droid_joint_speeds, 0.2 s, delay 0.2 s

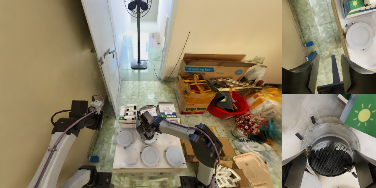R joints 48 109 73 -30 4 7, 279 -12 48, 32 26 -91, 65 -76 1, 87. L joints 0 60 66 -57 9 12, 251 291 232, 63 -16 -76, -26 -97 -1, 43. Camera -77 23 837, 69 3 -72, 4 -100 0

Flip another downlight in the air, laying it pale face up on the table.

[0.09, -0.37, -0.16, 0.01, 0.07, 0.07, 0.30, 0.00, 0.00, 0.00, 0.00, 0.00, 0.00, 0.52]
